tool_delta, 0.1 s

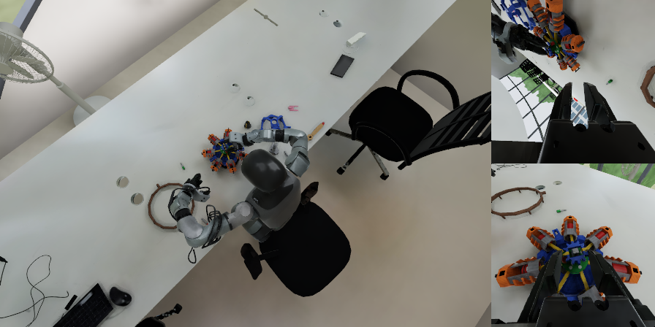R -101 1143 454, -86 49 -10, -11 1 99, 38. L -224 1084 283, 18 65 74, -62 66 -43, 17. Camera 1235, -1 95 30, 100 1 0

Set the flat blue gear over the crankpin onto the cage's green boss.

R497500502500500500462 L500500500500500500501
